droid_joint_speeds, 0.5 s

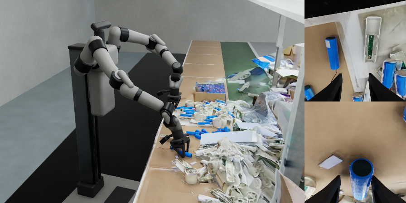R joints -51 23 -55 -45 -91 -40 -23, 578 -242 15, 36 -7 -93, 15 99 -1, 41. L joints -67 44 -78 -89 -42 -45 -53, 404 148 100, 0 0 -100, -1 100 0, 36. Camera 926 -1647 823, -33 88 -34, 94 35 0

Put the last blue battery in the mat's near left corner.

[0.00, 0.00, 0.00, 0.01, 0.00, 0.00, 0.00, 0.53, -0.10, 0.21, -0.04, -0.15, 0.03, -0.06, 0.04, 0.58]
